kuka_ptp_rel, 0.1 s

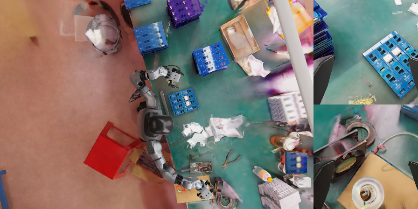R joints -65 -72 11 38 88 54 -40, 372 -430 192, 58 -55 -60, -68 -74 1, 81. L joints 60 58 110 -32 -83 63 -47, 152 283 238, 75 -28 -59, -35 -94 1, 82. Camera 84 116 2019, -4 1 -100, 100 5 -4

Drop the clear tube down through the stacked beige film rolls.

END
